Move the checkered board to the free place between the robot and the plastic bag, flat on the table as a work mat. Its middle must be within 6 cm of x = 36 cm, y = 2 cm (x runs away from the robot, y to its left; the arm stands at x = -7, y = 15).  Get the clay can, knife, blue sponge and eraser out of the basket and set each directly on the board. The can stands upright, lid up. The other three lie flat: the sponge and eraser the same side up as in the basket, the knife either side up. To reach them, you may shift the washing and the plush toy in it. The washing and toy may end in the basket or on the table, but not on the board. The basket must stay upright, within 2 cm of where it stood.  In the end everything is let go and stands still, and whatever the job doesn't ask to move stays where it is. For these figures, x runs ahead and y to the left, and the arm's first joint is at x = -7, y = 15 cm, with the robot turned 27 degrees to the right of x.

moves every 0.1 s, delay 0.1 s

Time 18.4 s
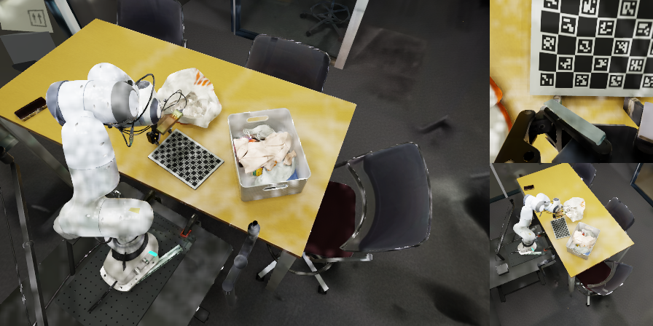C557 R404784467505600496446500416083e404636387

R502497488
R502497489
R501497491
R499497496
R498498499
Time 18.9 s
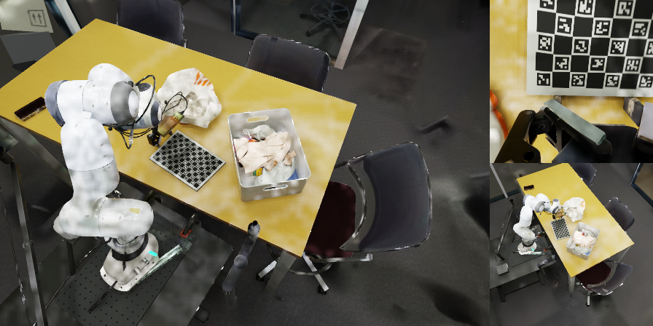C557 R405783464505600497446500416083e404634385

R498499502
R498500503
R499501503
R499501503
R500501503
R500501503
R500501503
R500501503
R500501502
R500502502
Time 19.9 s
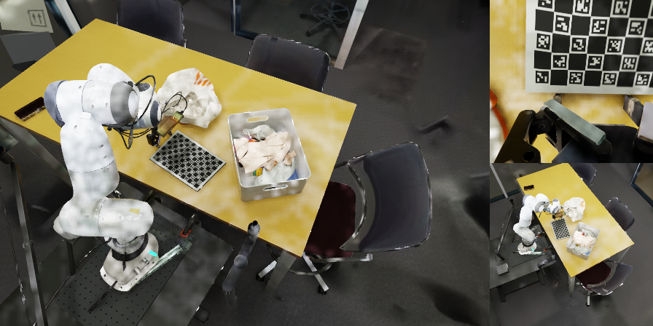C557 R405782463504600498447500415083e405633384

R500502501
R500502501
R500502500
R500502500
R500502500
R500502500
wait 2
